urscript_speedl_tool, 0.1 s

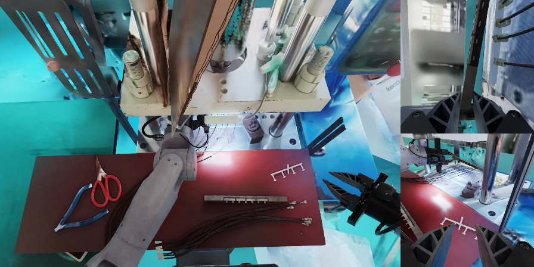R 318 589 162, -63 40 66, 72 -1 69, 25. L -55 614 439, 3 14 99, 6 99 -14, 13. Camera 692, 0 90 43, 100 0 0

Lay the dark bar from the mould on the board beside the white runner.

speedl(in_tool([-0.018, -0.008, -0.005, 0.03, -0.06, 0.01]), a=5) # right
rq_move(179) # right
speedl(in_tool([0.000, -0.005, 0.001, 0.00, 0.00, -0.49]), a=5) # left
rq_move(255) # left
